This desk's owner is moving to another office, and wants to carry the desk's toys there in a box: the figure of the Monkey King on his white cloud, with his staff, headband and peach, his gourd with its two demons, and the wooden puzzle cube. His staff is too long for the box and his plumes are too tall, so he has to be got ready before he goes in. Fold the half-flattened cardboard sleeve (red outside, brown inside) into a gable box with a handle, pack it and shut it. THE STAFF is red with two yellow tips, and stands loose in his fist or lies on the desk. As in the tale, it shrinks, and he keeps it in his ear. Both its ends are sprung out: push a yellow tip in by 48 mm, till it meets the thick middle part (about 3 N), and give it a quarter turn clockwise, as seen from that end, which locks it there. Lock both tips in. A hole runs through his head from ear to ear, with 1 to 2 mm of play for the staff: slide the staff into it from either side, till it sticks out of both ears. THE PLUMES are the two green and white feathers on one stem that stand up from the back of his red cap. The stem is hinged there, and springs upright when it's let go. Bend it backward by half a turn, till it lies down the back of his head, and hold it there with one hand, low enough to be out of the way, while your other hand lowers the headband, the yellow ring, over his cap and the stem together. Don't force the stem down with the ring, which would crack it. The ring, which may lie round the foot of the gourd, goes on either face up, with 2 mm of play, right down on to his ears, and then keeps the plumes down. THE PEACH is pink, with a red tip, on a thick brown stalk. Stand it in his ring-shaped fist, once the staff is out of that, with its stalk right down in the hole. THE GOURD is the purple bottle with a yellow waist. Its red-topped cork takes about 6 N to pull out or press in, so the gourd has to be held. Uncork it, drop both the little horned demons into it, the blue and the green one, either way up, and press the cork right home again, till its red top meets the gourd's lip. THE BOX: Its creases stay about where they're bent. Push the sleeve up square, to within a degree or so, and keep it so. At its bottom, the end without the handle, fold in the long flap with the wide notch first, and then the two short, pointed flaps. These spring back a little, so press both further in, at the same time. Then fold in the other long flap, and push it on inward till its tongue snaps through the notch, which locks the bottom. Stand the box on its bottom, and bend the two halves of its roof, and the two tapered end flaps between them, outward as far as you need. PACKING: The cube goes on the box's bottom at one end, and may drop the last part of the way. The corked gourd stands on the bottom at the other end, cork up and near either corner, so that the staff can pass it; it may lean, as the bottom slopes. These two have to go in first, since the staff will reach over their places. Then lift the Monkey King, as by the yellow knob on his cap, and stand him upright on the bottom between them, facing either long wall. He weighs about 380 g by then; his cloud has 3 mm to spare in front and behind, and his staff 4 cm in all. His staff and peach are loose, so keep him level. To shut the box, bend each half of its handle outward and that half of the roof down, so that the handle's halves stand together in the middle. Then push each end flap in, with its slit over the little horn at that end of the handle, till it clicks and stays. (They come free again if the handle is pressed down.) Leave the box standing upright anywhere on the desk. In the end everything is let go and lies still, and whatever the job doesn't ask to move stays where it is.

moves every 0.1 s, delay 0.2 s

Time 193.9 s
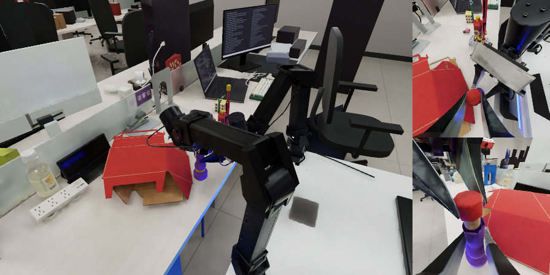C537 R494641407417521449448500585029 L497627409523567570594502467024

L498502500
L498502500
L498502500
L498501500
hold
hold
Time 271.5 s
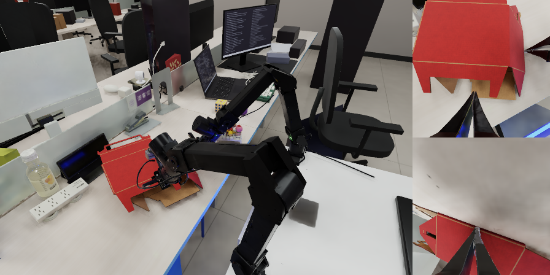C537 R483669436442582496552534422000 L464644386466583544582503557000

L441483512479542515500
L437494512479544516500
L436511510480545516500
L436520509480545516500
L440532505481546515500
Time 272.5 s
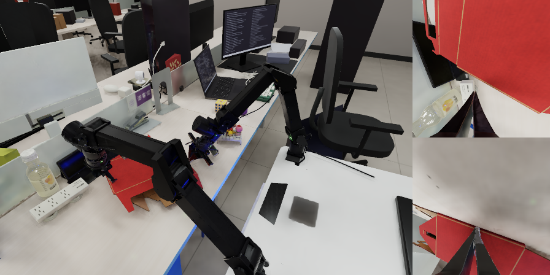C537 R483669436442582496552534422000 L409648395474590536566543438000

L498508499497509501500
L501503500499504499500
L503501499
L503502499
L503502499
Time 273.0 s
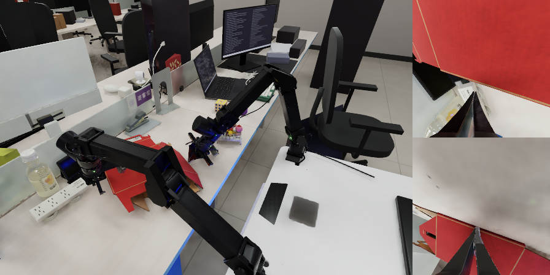C537 R483669436442582496552534422000 L404654394475590535549543424000

hold
hold
hold
hold
hold
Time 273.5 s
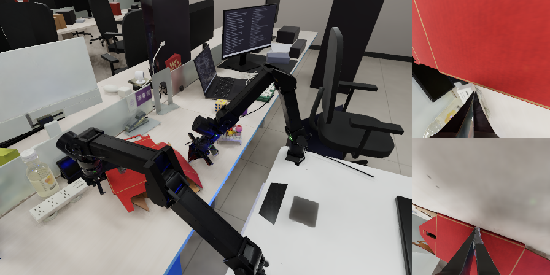C537 R483669436442582496552534422000 L405654394477590536549543424000

hold
R501500502
R502500503500502500500 L499501500
R503500504 L503503503
R502498505500503501500 L506506505
R501497504 L509505507
R499497504 L508498509501501502500
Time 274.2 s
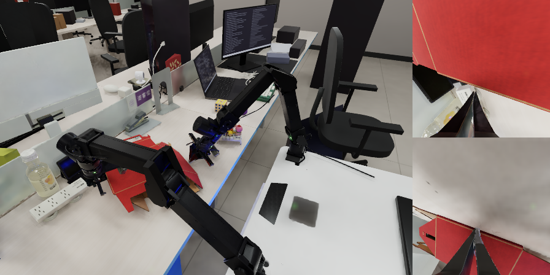C537 R484670436443582497552533422000 L406656393478591535549542424000

R499497504 L509492510
R499497504 L510489509
R499497504 L511485509
R499497503 L513483510
R498498503 L516484512
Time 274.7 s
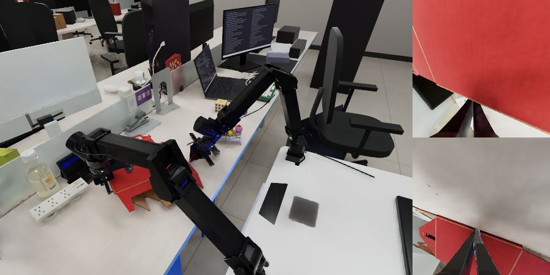C537 R484670436443582497552533421000 L410656396478591536548542423000

R498498501 L519486513
R498498500 L523489514
R498499500 L525491516501501497500
R498499499 L525492517502501497500
R498499499 L524492516
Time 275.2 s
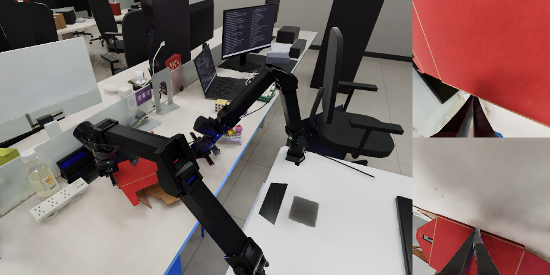C537 R485670437443582498551534421000 L415650399475590535548543423000

R498499499 L524494515
R499499499 L523497515
R499499498 L522499515
R499499498 L520500513
R499499498 L519499512
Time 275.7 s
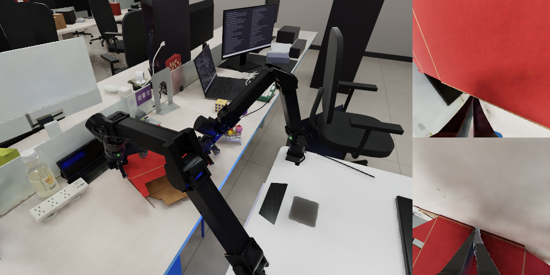C537 R485670438443582499550534421000 L422646404475590535548543424000

R499499498 L518499512
R499499498 L513499509
L508499506
L505499503
L505499503
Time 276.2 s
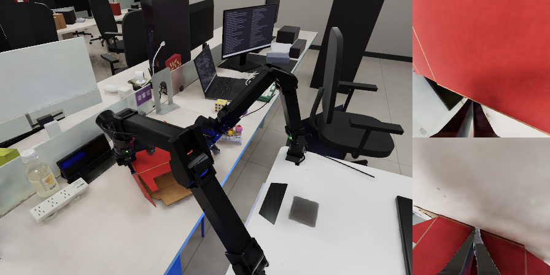C537 R484670438442582499550534421000 L427646408476590536548543423000

L505500503
L505500503
L504499503
L503499502
L502499501
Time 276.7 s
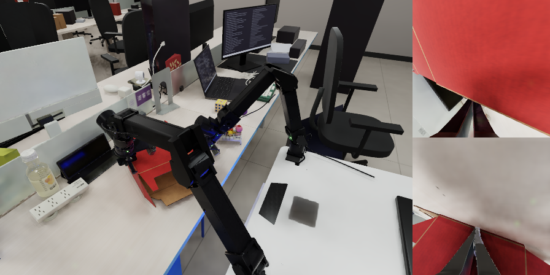C537 R484669437442582498550534421000 L428646408476590536548543423000

hold
hold
R503499502 L498499499500500500540
R506497504 L495497497500500500540
R513483510 L493483495500500500540
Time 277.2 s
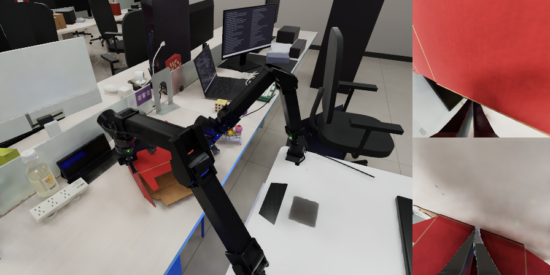C537 R484669437442581498550534421000 L428646408477590536548543424005

R519471517 L490471492499500500540
R514463532508491499500 L493464489502493497540
R507463543515480498500 L499464487506487494531
R498465539523466499500 L515471488514474486514
R494466530528457501500 L527475488521464481500
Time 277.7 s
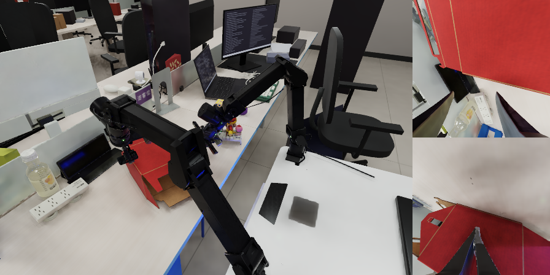C537 R487656443440580495555537425000 L428633408478589540551545427079

R490470518530452502500 L538481489527457481500
R486473515530452503500 L543489491529455482500
R484478509529454504500 L549504493529455481500
R484480506529456505500 L551511494530455481500
R481482501529456506500 L547517493529456482500
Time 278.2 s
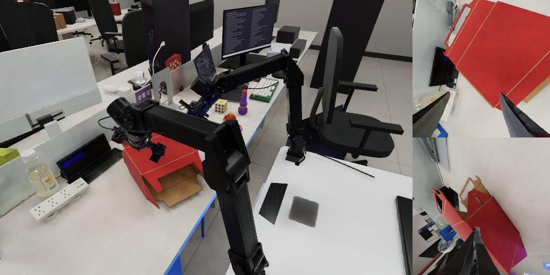C537 R478637454438578486579561491000 L449627402479581555592536482087

R479483499530455508500 L541519492528456483500
R478487494530455509500 L524514495521465488500
R478489491530455511500 L509508497516473492500
R480495485530455512500 L496501499509483498500
R481499481530455513500 L491498498504491501500
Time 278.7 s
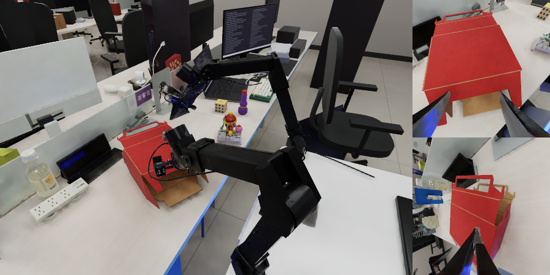C537 R465626452438575477547559565000 L475637398466567566590503543087

R484505478530456515500 L488495499502495503500
R486510477530456516500 L489496499501496503500
R489517474530457518500 L490497499500496503500
R492523470529459519500 L490498499500497503500
R497528473519473513500 L492498499500497503500
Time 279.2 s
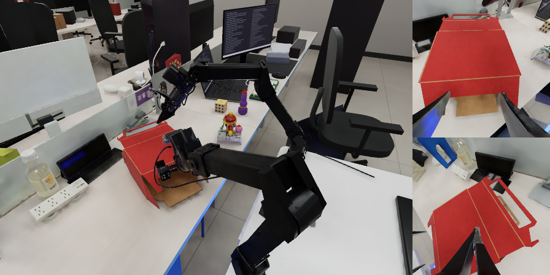C537 R454626441439572467477524594000 L476638398462565566586498551087

R499531478509487506500 L495498500
R501525492503497501500 L497499500
R500517502
R502513507
R504511508
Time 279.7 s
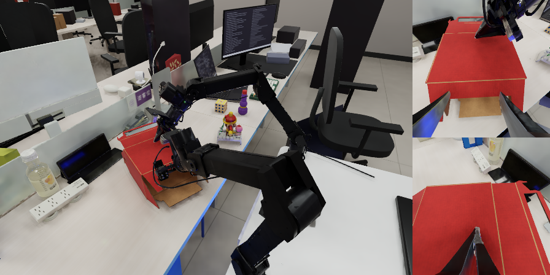C537 R453638430441571461446501584000 L473637398459564565585500553087

R505511509502502499500
R505512509502502497500
R505512509503502496500
R505511509503502496500
R505512509503502496500
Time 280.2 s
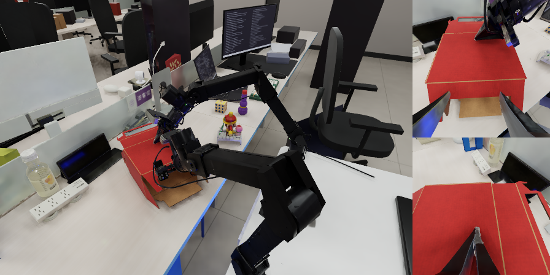C537 R452639429438568460446500584000 L473637398459564565585500553087

R505512509502502496500
R505511509502503496500
R506511508502502496500
R505511508503502495500
R504510507502502496500
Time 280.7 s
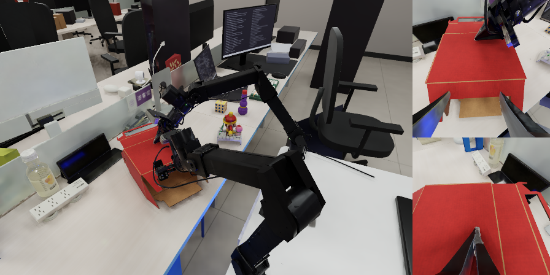C537 R453639429438567460446499584000 L473637398459564565585500553087

R503509506502502496500
R502509505502502497500
R502508505502502497500
R501508505501502498500
R501507504501502498500
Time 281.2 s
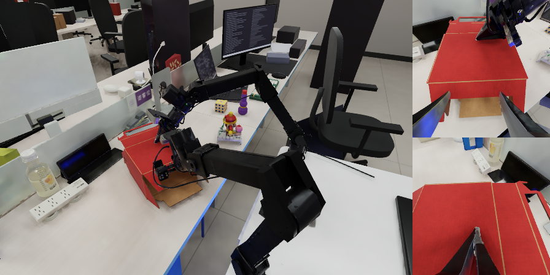C537 R453639430438568461446499584000 L473637398459564565585500553087

R501507504502502498500
R501507505502501498500
R501507505502501498500
R501507504502502498500
R501507504501502498500
R501507504501502498500
R501507504502502498500
R501507504502501498500 L501505501
R501507504502501498500 L502510503500498500500
R501507504502502498500 L502519505500496500500
R501507504501502498500 L501525507500495499500
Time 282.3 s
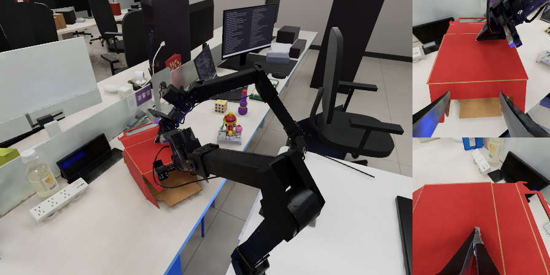C537 R453639430438568461446499584000 L473638398458563565584501554087

R501507504 L494522511500496499500
R501507504 L489517516
R501507504 L493511511
R502506501 L498506504
R503506498 L509508479
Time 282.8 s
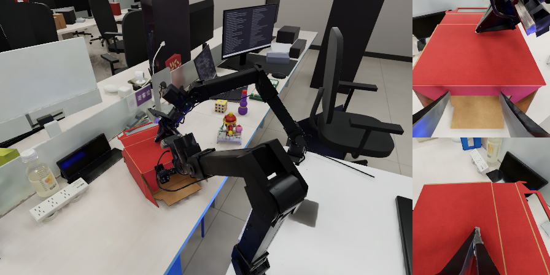C537 R453639431437568462447498585000 L471646403455564563582501557087

R504506498 L518513457
R503506498 L514525443
R503506498 L504534442
R503506498 L487534447
R503506498 L476527455500503501500
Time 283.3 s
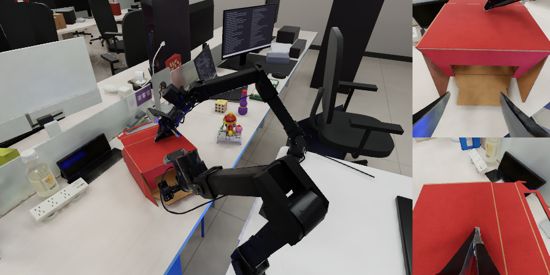C537 R453639432437568463447498585000 L475654388455564562581500559087

R503506498 L475513492501504502500
R504506498 L482506524501504502500
R504506498 L501499537502503502500
R503506498 L516498532
R503506498 L521500531
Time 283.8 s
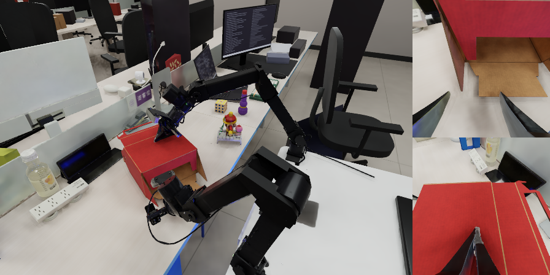C537 R453639432437568463447498585000 L466663380456564563582501557087

R503506498 L516501532
R503506498 L506501535
R503506498 L500500538
R503506498 L514498511
R503506498 L531496481
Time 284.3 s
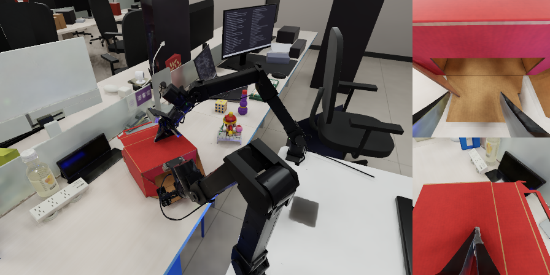C537 R453639432437568463447498585000 L472663396455564562582502557087

R503506498 L549493476501500498500
R503506497 L556492485
R503506497 L556503499499499497500
R503506498 L550516506498497498500
R503506498 L516516516498497499500
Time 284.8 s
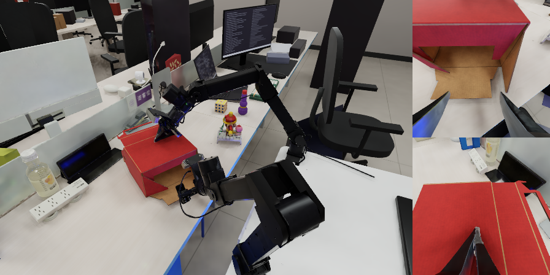C537 R453639432437568463447498585000 L491658395456562565583500555087

R503506498 L484507524500496500500
R503506497 L463498511502497501500
R503506497 L462498494
R503506497 L460501490
R503506498 L460501497
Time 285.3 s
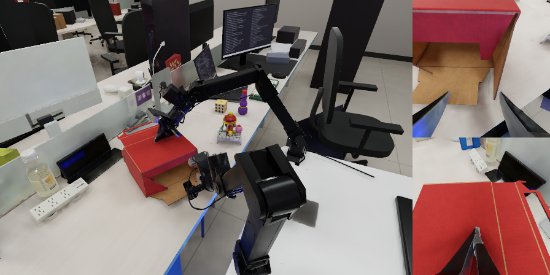C537 R453639432437568463447498585000 L491662401455563563581500559087

R503506498 L463501509
R503506497 L467500516
R503506497 L475500518
R503506497 L480499517
R503506497 L488500508
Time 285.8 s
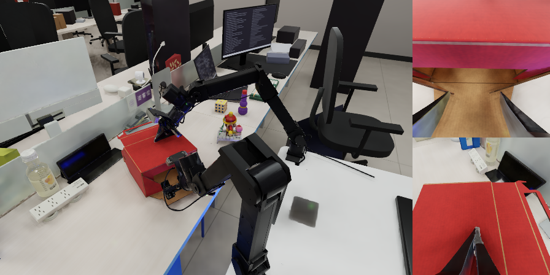C537 R453639432437568463447498585000 L474663403456564563582499558087

R503506497 L494501501
R503506497 L506498484
R503506497 L516496470
R503506497 L525496460
R503506497 L528499459
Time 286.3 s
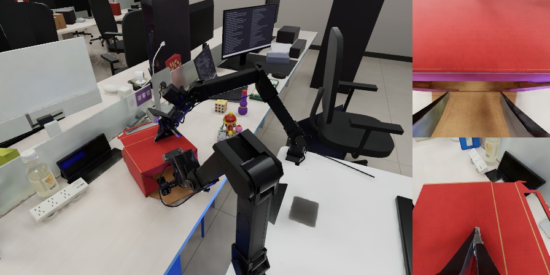C537 R453639432437568463448498585000 L472662404456563564582499557087

R503506497 L528501459
R503506497 L527502460
R503506497 L521504470
R503506497 L514505478497500499500
R503506497 L507505488497500499500
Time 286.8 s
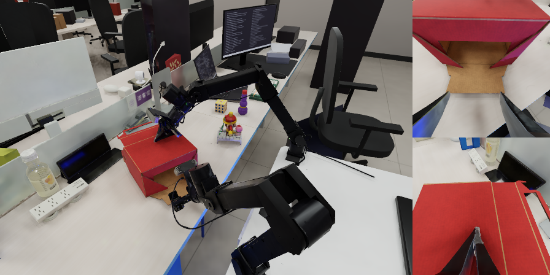C537 R453639432437568463448498585000 L484659386455562565582499557087

R503506497 L504505494
R503506497 L502505496
R503506497 L502504497
R503506497 L502504497
R503506497 L501504497
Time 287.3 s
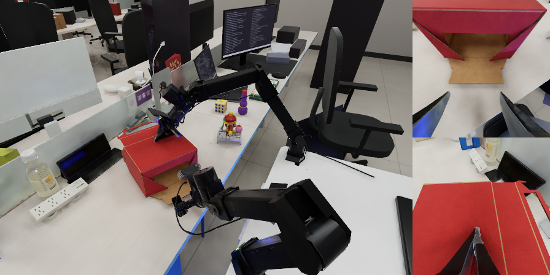C537 R453639432437568463448498585000 L486659383455563564582500558087

R503506497 L501503498
R503506497 L501502499
R503506497
R503506497
R503506497
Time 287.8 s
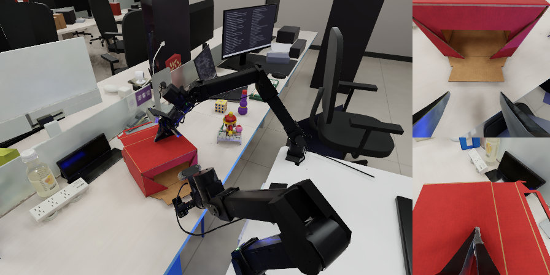C537 R453639432437568463448498585000 L487660382456564563582500557087

R503506497
R503506497
R503506497 L499506502
R503506497 L497511504
R503506497 L494518509
R503506497 L492521512
R503506497 L493517510
R503506497 L495510508503500502500
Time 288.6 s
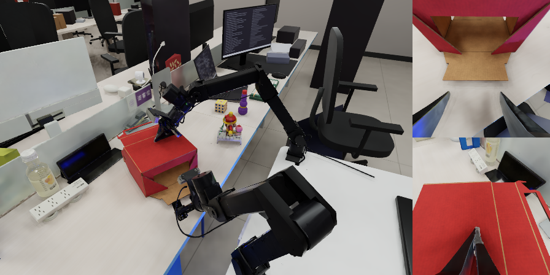C537 R453639432437568463448498585000 L486667383457566561582500557087

R503506497 L493502511503501502500
R503506497 L490499515
R503506497 L492492512
R503506497 L496486506
R503506498 L496480506
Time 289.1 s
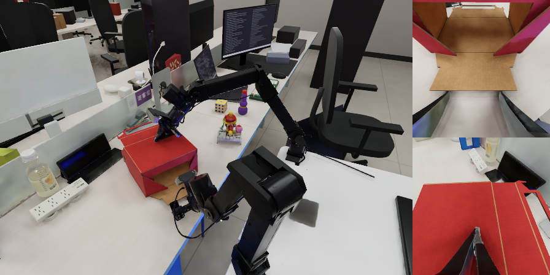C537 R453639432437568463448498585000 L483671388456564563582501557087

R503506497 L493476511
R503506497 L487474518
R503506497 L484474523
R503506497 L481477526
R503506497 L480477529
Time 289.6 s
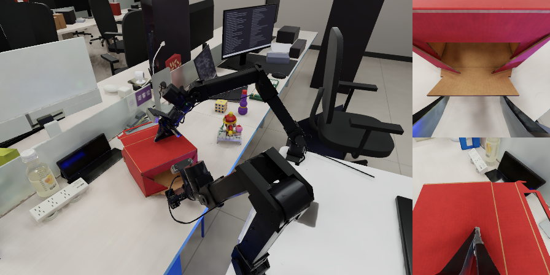C537 R453639432437568463448498585000 L479661393456564563582501557087

R503506497 L481482527
R503506497 L483485525
R504506496 L486490521
R504506496 L488493518
R504506495 L489494516503500501500
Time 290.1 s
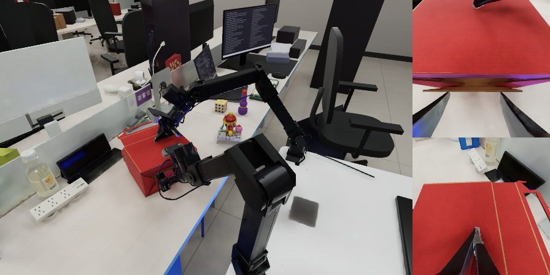C537 R453639432437568463448497585000 L471656404457566562582501557087

R505506495500499497500 L490495516503500501500
R506506493499498497500 L489496516503500501500
R507506490498497497500 L489496516503500501500
R507506489498497497500 L492494512503500502500
R507506489497496496500 L494493508503500502500
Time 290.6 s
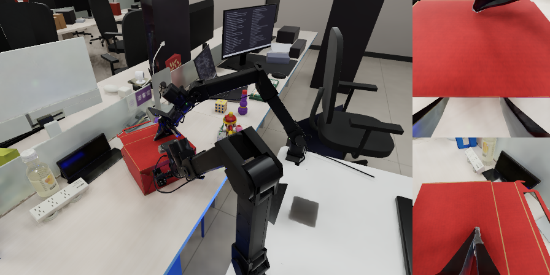C537 R452639434436569466450495586000 L468656409457566561582501557087

R507506489497496496500 L496493506503499502500
R507506489497496496500 L496493506503499502500
R508506488497496497500 L495493505503499502500
R507506488497496497500 L495493505503499502500
R507506489497496496500 L496493504503499502500
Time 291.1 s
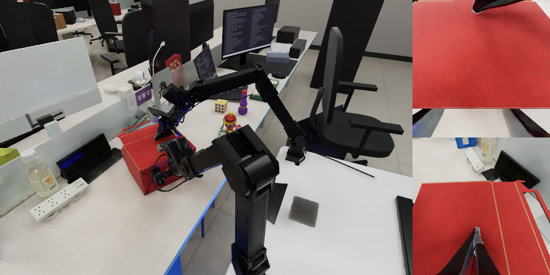C537 R452639434436569466450495586000 L467657411457566561582501557087

R507506489497496496500 L496493504503500501500
R507506488497496496500 L497494503
R507506488497496497500 L498495502
R507506488497496497500
R507506488497496497500
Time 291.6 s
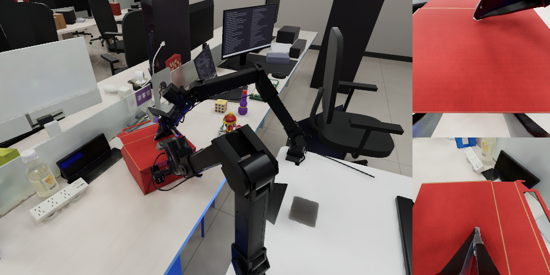C537 R452639434436569467450495586000 L466655412456564563582501557087

R507506488497496497500
R507506488497496497500
R507506488497496496500
R507506488497496496500
R507506488497496496500
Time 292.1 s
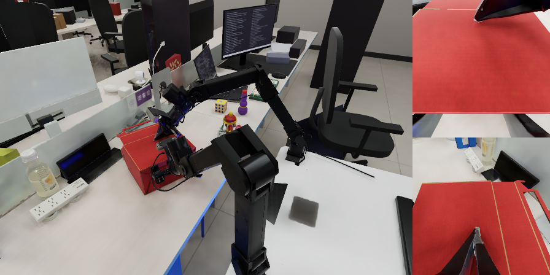C537 R452639434435569467450495586000 L466655412456564563582500557087

R507506488497496497500
R507506488497496497500
R507506488497496497500 L505500494
R507506488497496497500 L509500488
R504496493499498498500 L518502476
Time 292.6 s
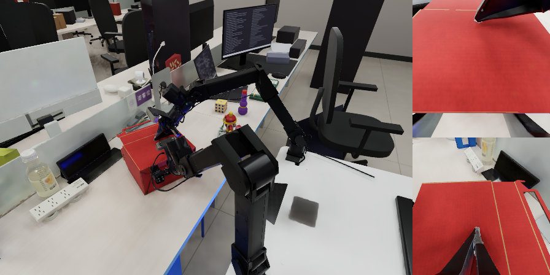C537 R452639434435569467450495586000 L466654412456564563582500557087

R501487498500500499500 L524506467497500499500
R503476501500499501500 L503496457496506502500
R502464503499499503500 L480487449494512505500
R502453505498498506500 L458485452493521509500
R501441504497497509500 L453488463491531511500
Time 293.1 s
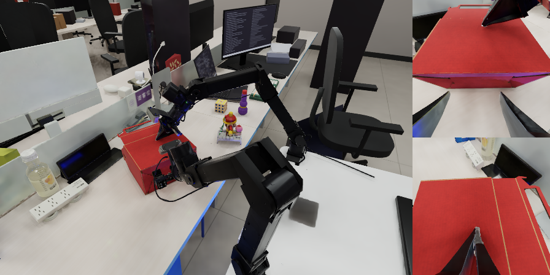C537 R454639435440573469451496587000 L467648400455559567584502555087

R515442509495495515500 L447492477491535513500
R533448513494493518500 L446496486492536513500
R540470516494492520500 L451501497493535511500
R538488514494492521500 L455504503494534510500
R530507506495491521500 L463511518494538512500
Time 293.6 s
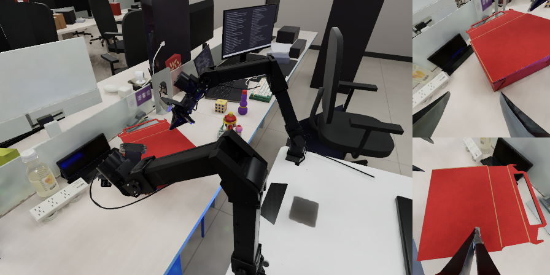C537 R469633444441575469451498587000 L436638387471556578595528515087

R522515502495492521500 L467516527493542514500
R503516495496492521500 L496525537494539511500
R489514490496493520500 L524531543495534508500
R480501488497494519500 L534525536497522502500
R480492489497494517500 L528517523498511498500
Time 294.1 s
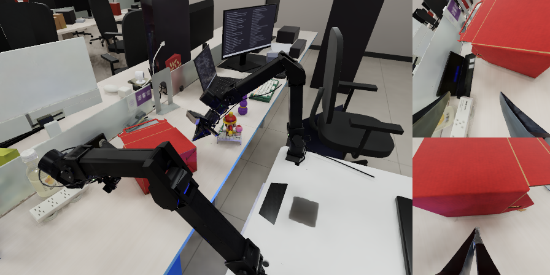C537 R488654450437569463448498585000 L416641398500559580577552462087

R480477490498495516500 L516511505499503496500
R482472490497495515500 L509507499499501496500
R483470491497495514500 L508503498499500496500
R484470492498495513500 L508502498499500495500
R484471492498495512500 L508502498499500495500
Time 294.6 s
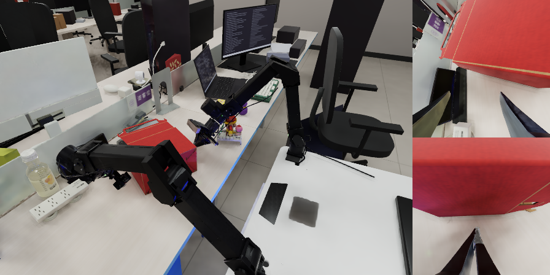C537 R487661449435566463447495585000 L423646406509561579568554451087

R485471492497495512500 L509503498498500495500
R487476493498496511500 L507503498499500495500
R492483496499498507500 L505502499499500497500
R495490498500499504500 L504501500
R498495499 L502500500
